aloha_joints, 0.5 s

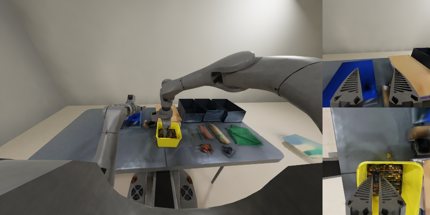R joints 16 -7 -122 -77 60 -53 43, 264 -11 83, 0 0 -100, 100 -1 0, 18. L joints 72 0 0 -118 -1 67 -1, 465 219 210, 90 -3 -44, -2 -100 1, 119. Base. Camera -242 27 619, 87 -1 -50, 0 -100 2
[1.259, 0.007, 0.005, -2.061, -0.016, 1.161, -0.013, 0.99, 0.286, -0.121, -2.122, -1.336, 1.039, -0.929, 0.749, 0.15, 0.000, 0.000, 0.000]

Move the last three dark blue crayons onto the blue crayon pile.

[1.259, 0.007, 0.005, -2.061, -0.016, 1.161, -0.013, 0.99, 0.313, -0.126, -2.119, -1.344, 1.043, -0.935, 0.768, 0.10, 0.000, 0.000, 0.000]
